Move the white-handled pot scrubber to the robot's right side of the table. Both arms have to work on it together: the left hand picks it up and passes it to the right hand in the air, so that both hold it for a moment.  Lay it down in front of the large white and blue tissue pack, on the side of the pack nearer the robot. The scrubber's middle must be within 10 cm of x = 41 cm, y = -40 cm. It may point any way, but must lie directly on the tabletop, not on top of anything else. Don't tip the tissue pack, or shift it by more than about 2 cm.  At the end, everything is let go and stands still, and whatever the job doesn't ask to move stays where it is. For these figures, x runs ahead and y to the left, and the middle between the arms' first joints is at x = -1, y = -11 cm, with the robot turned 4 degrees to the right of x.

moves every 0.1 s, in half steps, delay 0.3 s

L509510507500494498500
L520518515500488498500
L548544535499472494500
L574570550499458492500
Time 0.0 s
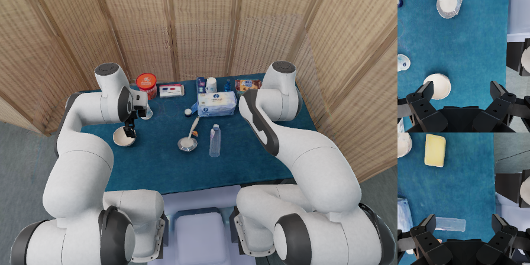C560 R563714379499600499503499400085e567629261 L435713375502600499508499400085e443628257

L596596565495450489500
L606612570493444489500
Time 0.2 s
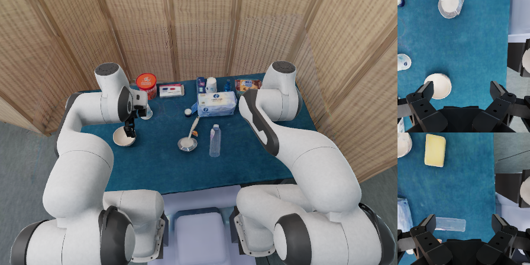C560 R563714379499600499503499400085e567629261 L435713376503600500511500401085e443628257

L609616575492442487500
L609616577492440487500
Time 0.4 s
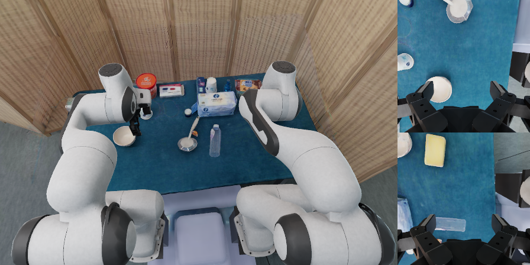C560 R563714379499600499503499400085e567629261 L440716379505600502521501402085e443627260

L609612577494440485500
L611606579494440485500
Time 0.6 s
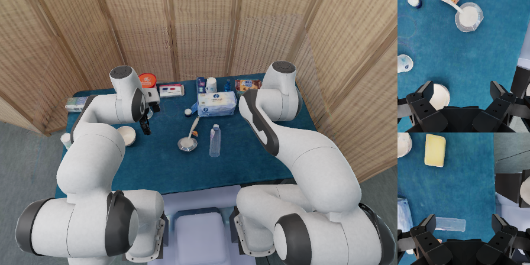C560 R563714379499600499503499400085e567629261 L447723384507600503535501406085e444624268

L612602581494440485500
L614602584494440485500
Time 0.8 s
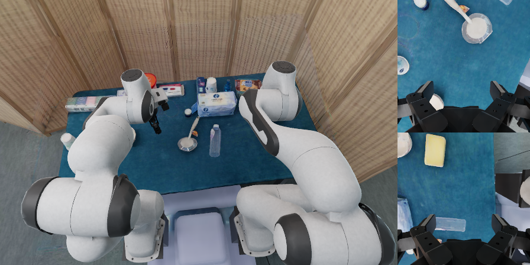C560 R563714379499600499503499400085e567629261 L454731389509600504548499412085e445622277

L614604584494438483500
L616606584494438483500
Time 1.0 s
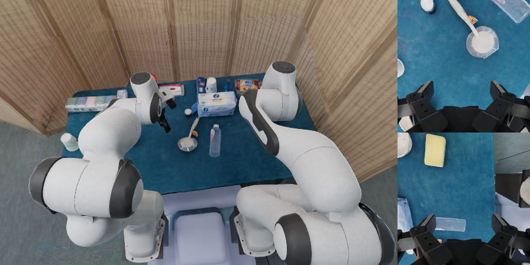C560 R563714379499600499503499400085e567629261 L461738394511599505560498420085e445621286

L611604579494442483500
L605600576494444485500
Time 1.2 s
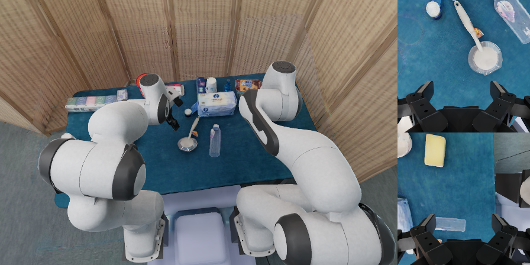C560 R563714379499600499503499400085e567629261 L468745400513599507571496430085e446621296

L588588566494454487500
L575576558495460489500
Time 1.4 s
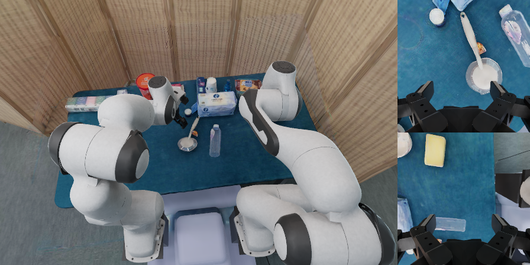C560 R563714379499600499503499400085e567629261 L476751405515598509581493442085e446622307

L553558545497472494500
L536542533498480498500
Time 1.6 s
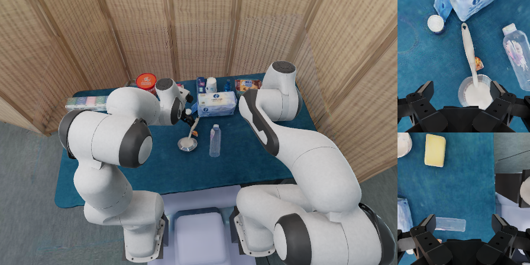C560 R563714379499600499503499400085e567629261 L483758410518598511588489454085e447625316

L519528523498488500500
L510516513500492500500
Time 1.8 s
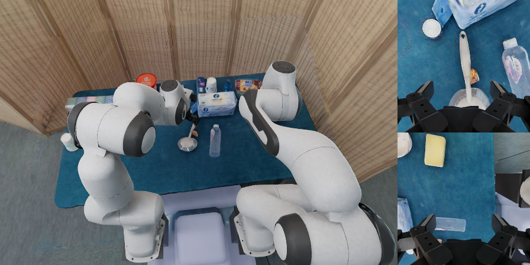C560 R563714379499600499503499400085e567629261 L488763413520597512592486462085e448628323

L507512509
L505510507
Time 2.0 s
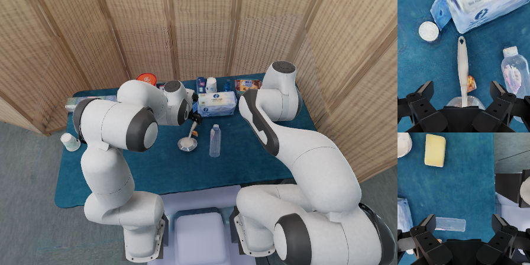C560 R563714379499600499503499400085e567629261 L491765416520597512593485467085e449630328

L505512505
L505512505
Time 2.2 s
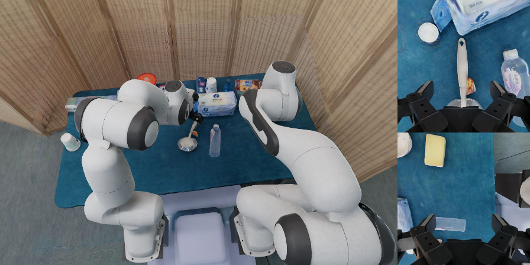C560 R563714379499600499503499400085e567629261 L491765416520597512593485468085e449630328

L505512505
L503510504
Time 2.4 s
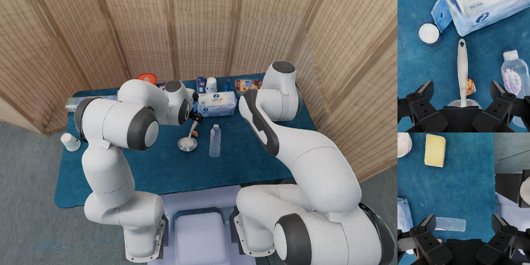C560 R563714379499600499503499400085e567629261 L491765416520597513594485468085e449630328

L503508504
L502504502
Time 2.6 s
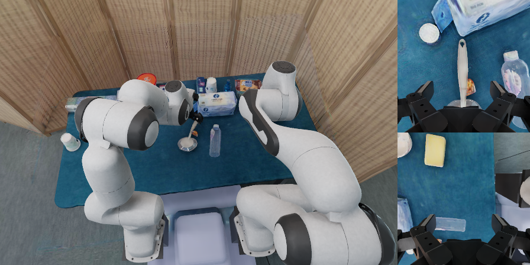C560 R563714379499600499503499400085e567629261 L491766416520597513594485469085e449630328

hold
hold
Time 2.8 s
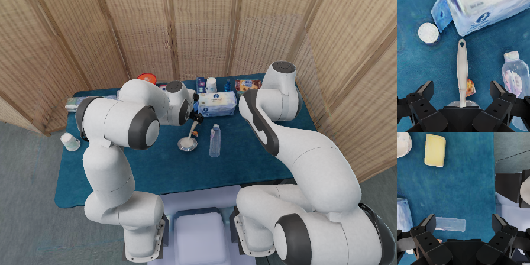C560 R563714379499600499503499400085e567629261 L492767417520597513594485469085e449631329

L498496500
L498496500
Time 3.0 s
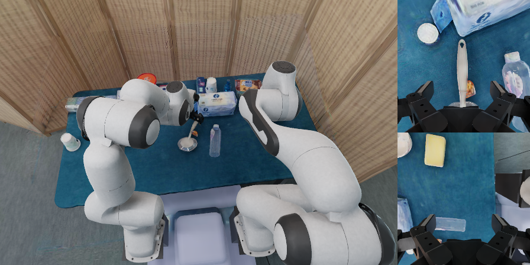C560 R563714379499600499503499400085e567629261 L492767417520597513594485469085e449631330

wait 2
L498498498
L498498498
L498498498
L500518498
L502534500
L504546503
L506544501
L506544503
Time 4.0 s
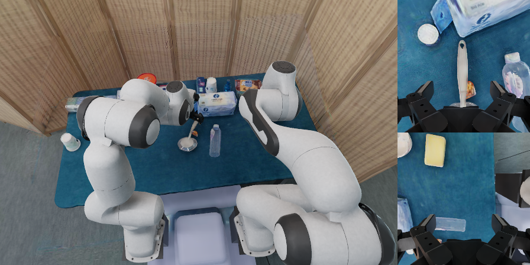C560 R563714379499600499503499400085e567629261 L492767417520597513594485469085e449631330

L507538505
L507532507
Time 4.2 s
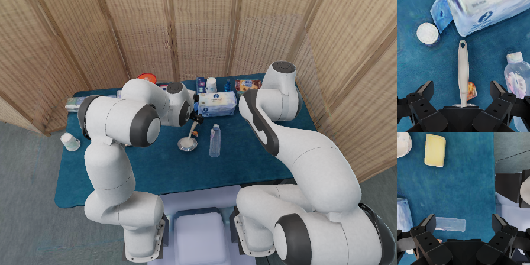C560 R563714379499600499503499400085e567629261 L492770417519597513594485469085e450632332

L507528509
L507528509
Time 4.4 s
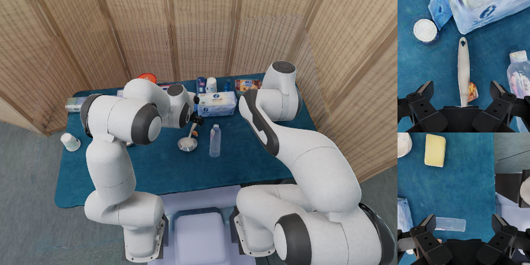C560 R563714379499600499503499400085e567629261 L492773417519597513594485469085e450633334

L507528509
L507528509
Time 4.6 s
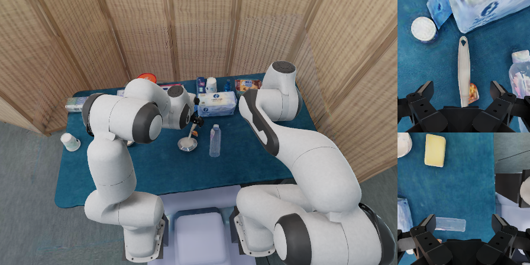C560 R563714379499600499503499400085e567629261 L492774417519597513594485469085e450634335

L507524507
L507518507
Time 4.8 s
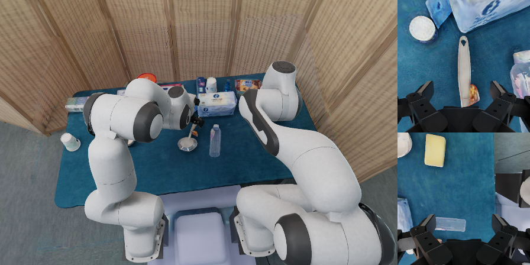C560 R563714379499600499503499400085e567629261 L492776417519597513594485469085e450635336

L505512507
L505510507500498500460
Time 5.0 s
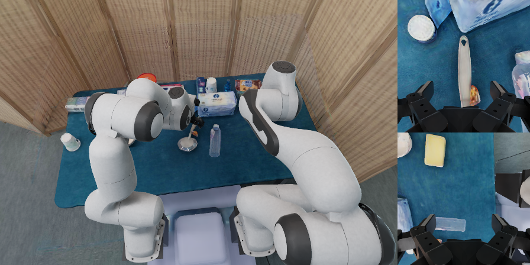C560 R563714379499600499503499400085e567629261 L493777417519597513594485469085e451636337

L503508506500498500460
L503508504500498500460
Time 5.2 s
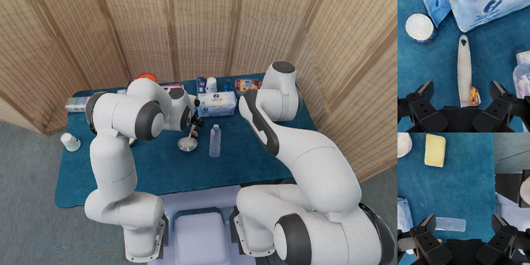C560 R563714379499600499503499400085e567629261 L493778417519597512594485469085e451636338

L504506503500500500460
L502504502500500500460
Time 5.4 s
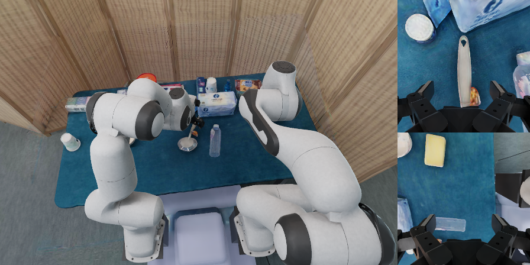C560 R563714379499600499503499400085e567629261 L493778417519597513594485469076e451637338

L500502502500500500460
L498500500500500500471
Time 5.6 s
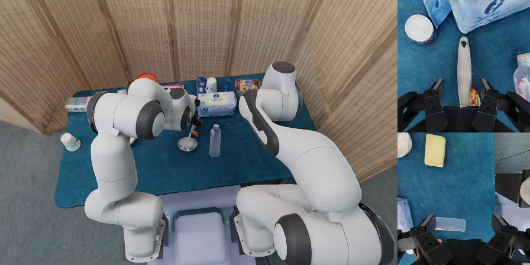C560 R563714379499600499503499400085e567629261 L493779418519597513594485470048e451637339

L498498500500500500481
L498498500500500500481
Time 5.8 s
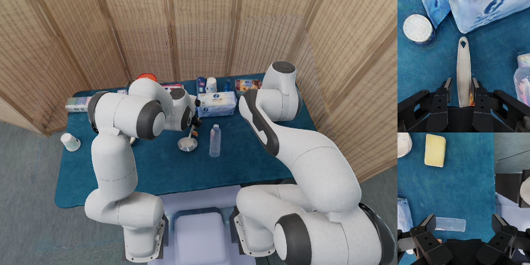C560 R563714379499600499503499400085e567629261 L493779418519597513594485470024e451637339

L498498500500500500481
hold
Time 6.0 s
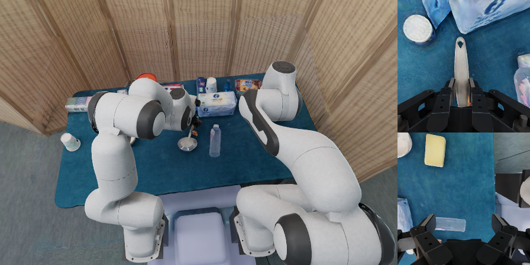C560 R563714379499600499503499400085e567629261 L493779418519597513594485470019e451637339

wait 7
R495504509497498504500 L500480498
R489508519497496506500 L500464498
R474518545492490515500 L500416498500504500490
R457528569489484525500 L499372496498506500490
R444540591484480532500 L507332491498516500490
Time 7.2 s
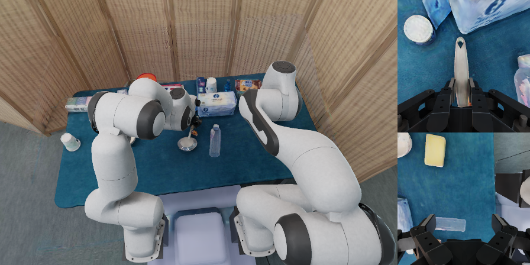C560 R563714379499600499503499400085e567629261 L493779419519597513594485470019e451637339

R439548607479478536500 L514308486498524500490
R440552615475478535500 L531324480500538498490
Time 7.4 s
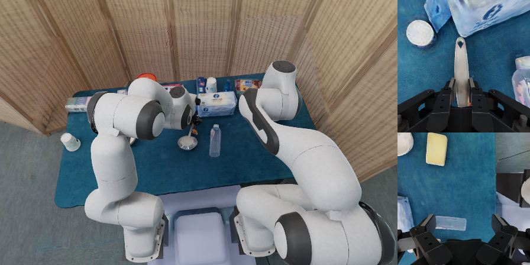C560 R561715380497600499505499400085e567628263 L494776419519597513594485469019e451636337

R440554619475478535500 L548350476499550496490
R440552621477478533500 L560398476499556496490
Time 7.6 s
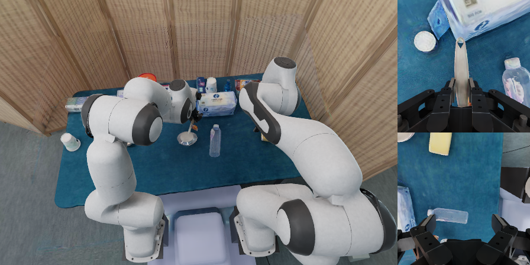C560 R556717387487599495512497401085e569625273 L495762421519597512593486465019e450631329

R440550617477476533500 L569434479497560496490
R441546611477476533500 L573466481495560493490
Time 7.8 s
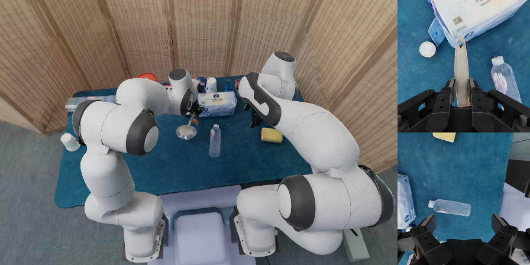C560 R552720394479597490518493402085e569622286 L497748420519597511588487455019e449627321

R439542609477476533500 L577482484493562493490
R444540606479478534500 L576494488493560493490
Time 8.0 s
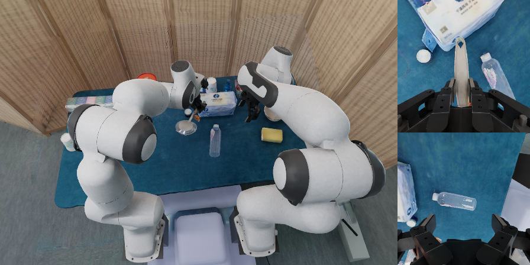C560 R548723402472595484524491403085e568621299 L501742419520598509581488442019e449626318

R446538602482478532500 L577502494493556491490
R454534589484480528500 L571508495493548491490
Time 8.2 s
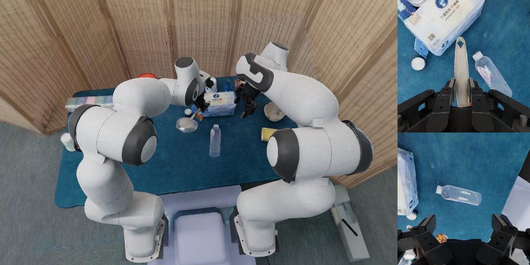C560 R545725407467592479528489405085e567622309 L505740418521598506574489434019e450626318

R462530576487484524500 L563512496493542493490
R472522557489488519500 L549510494495532493490
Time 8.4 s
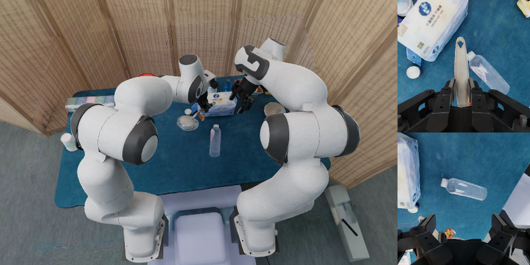C560 R541728414461588474534487407085e565624320 L509739418521598503564488424019e450626319

R482514542492492515500 L539506495495526495490
R491506525494494511500 L527502493497518496490
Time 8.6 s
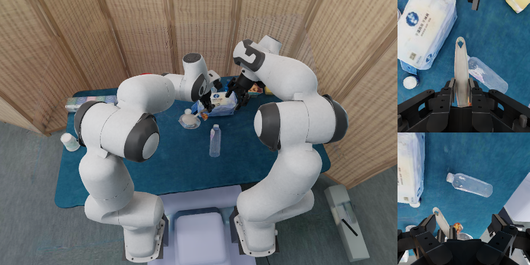C560 R536731421457584468540486410085e563628332 L514740418522597499553487416019e451628322

R494500515497496510500 L521500493496512497490
R495498507497498508500 L517498492496508497490
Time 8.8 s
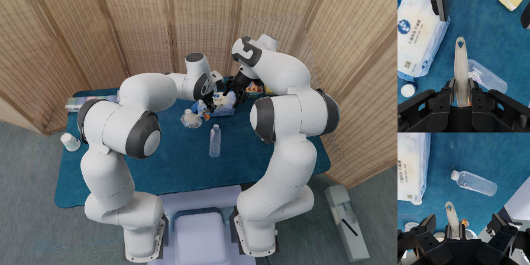C560 R535732424456583465542485411085e562630336 L516740418523597498549487414019e452628324

R493498505497500508500 L515498492496508497490
R494500503497500508500 L515500492496508497490
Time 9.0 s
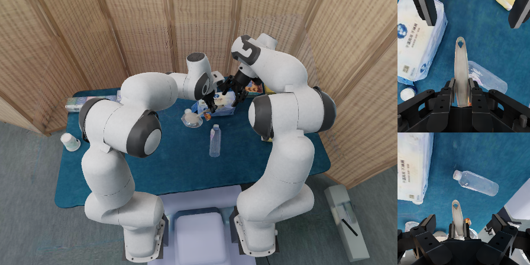C560 R535733425455582464544485411085e562632339 L517741418523597497546486412019e452629325

R494500503497500506500 L515500492496508497490
R497502504 L513500494496506497490
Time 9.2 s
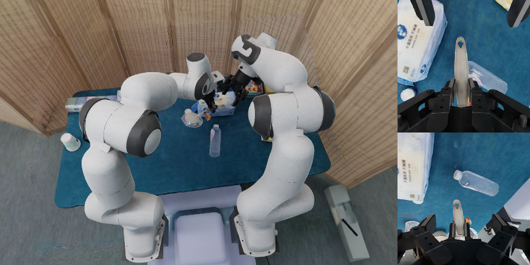C560 R535733426455582464544485411085e562632339 L517740418523597497546486412019e452629325

R497504506 L511500495
R497504504 L506500499
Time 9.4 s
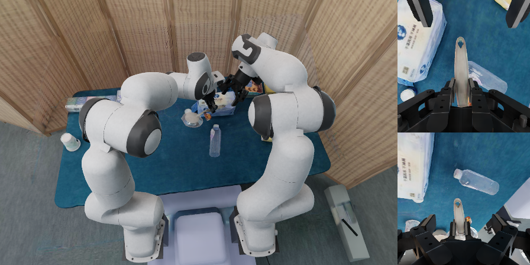C560 R535732425454581464544485411085e562632339 L517740418523597497545486412019e452629325

R497502504
R500500500
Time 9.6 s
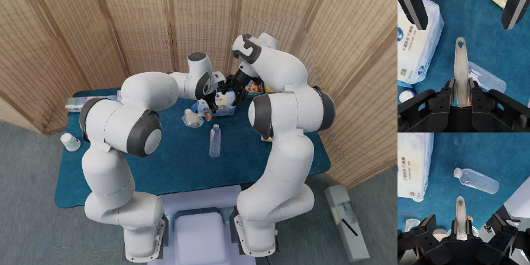C560 R534732426453580463544485412085e562632340 L518740417523597495543485411019e452629325

hold
hold
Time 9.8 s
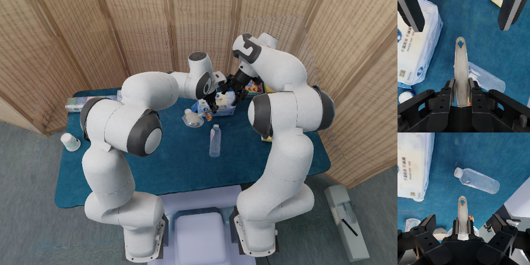C560 R534733426453580463544485412085e562633340 L519741417523597495542485411019e452629326

hold
hold
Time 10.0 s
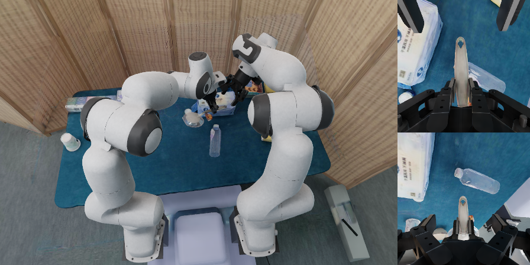C560 R534733426453580463544485412085e562633341 L519741417524597495542485411019e452629326

hold
hold
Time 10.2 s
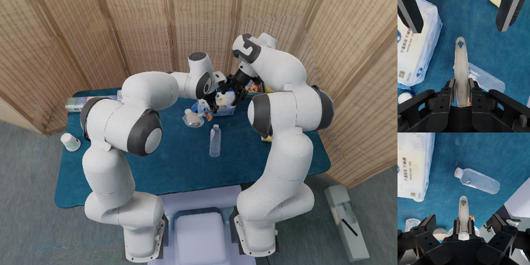C560 R534733426453580463544485412085e562633341 L519741417524597495543484411019e452629326

R491514491
R484526486
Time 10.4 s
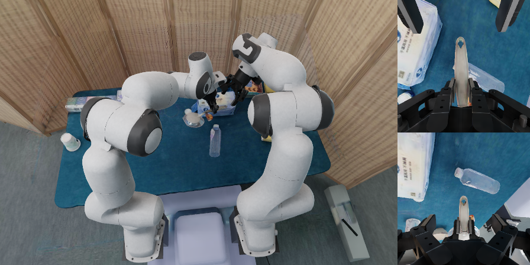C560 R534733426453580463544485412085e562633341 L519741417524597494543484411019e452629326

R478536481
R482534485
R483536488
R485534490
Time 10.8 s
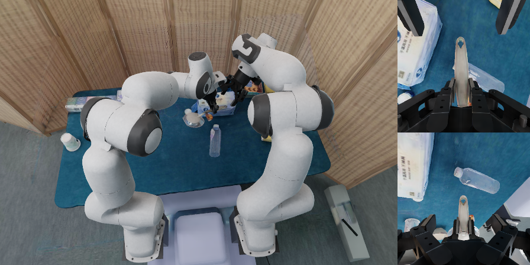C560 R533734426453580462545485412085e562633341 L519741417524597494543484411019e452629326

R485532492
R485532492504502501500
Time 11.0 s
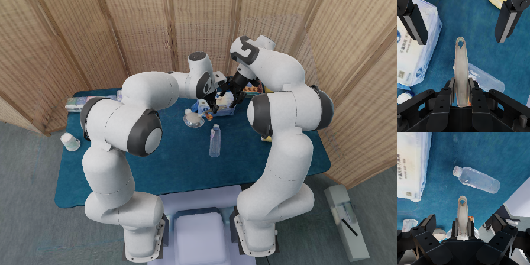C560 R532736424453579462545484412085e562633341 L519741417524597494543484411019e452629326

R485532492
R485530492
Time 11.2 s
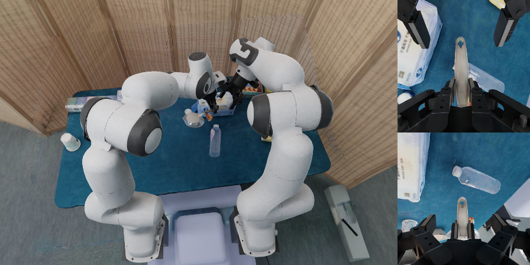C560 R531737423453579462545484412085e561633341 L519741417524597494543484411019e452629326

R487530492
R489526494
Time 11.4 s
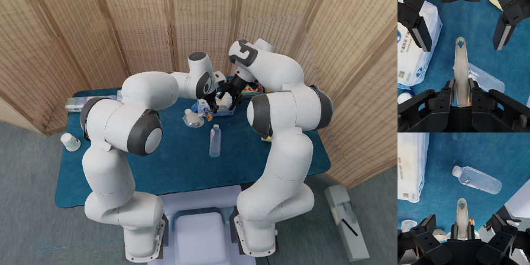C560 R531738423452579462545485412085e561633341 L519741417524597494543484411019e452629326

R490522497
R492518499
